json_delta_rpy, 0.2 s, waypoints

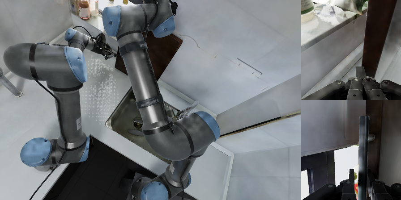R 697 63 716, 59 -10 -80, -79 12 -60, 19. L 717 228 312, 42 -76 -50, -87 -49 0, 0. Camera 4 0 1210, 48 -11 -87, 31 -91 28

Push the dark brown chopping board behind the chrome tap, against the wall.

{"right": {"position": {"x": -3.6, "y": -16.1, "z": 1.0}, "rotation": {"roll": 0.0, "pitch": -0.1, "yaw": 0.1}, "grip": 0.21}, "left": {"position": {"x": -2.7, "y": -16.9, "z": -0.7}, "rotation": {"roll": 0.0, "pitch": 0.2, "yaw": -0.1}}}
